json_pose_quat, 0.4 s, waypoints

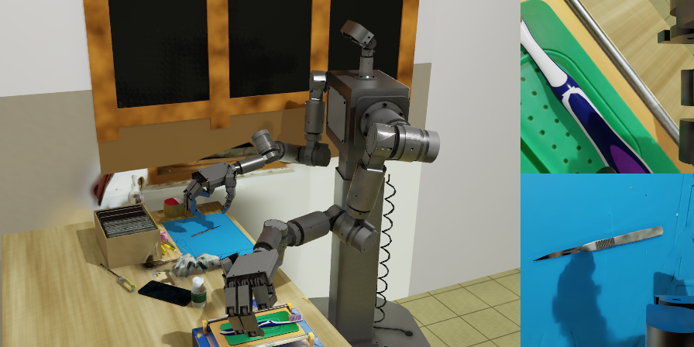R 497 -48 101, 1 14 -99, -99 14 1, 67, tips -59 -54 144, -77 -130 143, -53 -149 141, -6 -90 63. L 438 696 146, -1 11 -99, -7 99 11, 35, tips -57 86 125, -61 126 120, -38 152 127, -11 105 33. Camera 530 1773 889, -10 -93 -34, -99 11 0
{"right": {"position": [0.497, -0.048, 0.101], "rotation": [0.052, -0.653, 0.754, 0.050], "gripper": 0.067, "thumb": [-0.059, -0.054, 0.144], "index": [-0.077, -0.130, 0.143], "middle": [-0.053, -0.149, 0.141], "ring": [-0.006, -0.090, 0.063]}, "left": {"position": [0.438, 0.696, 0.146], "rotation": [0.003, 0.034, -0.998, -0.055], "gripper": 0.035, "thumb": [-0.057, 0.086, 0.125], "index": [-0.061, 0.126, 0.120], "middle": [-0.038, 0.152, 0.127], "ring": [-0.011, 0.105, 0.033]}}

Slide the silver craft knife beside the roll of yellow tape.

{"right": {"rotation": [0.053, -0.653, 0.754, 0.050], "gripper": 0.070, "thumb": [-0.059, -0.055, 0.144], "ring": [-0.006, -0.090, 0.064]}, "left": {"position": [0.437, 0.696, 0.166], "rotation": [0.002, 0.034, -0.998, -0.054], "gripper": 0.037, "index": [-0.061, 0.125, 0.120], "ring": [-0.011, 0.105, 0.032]}}
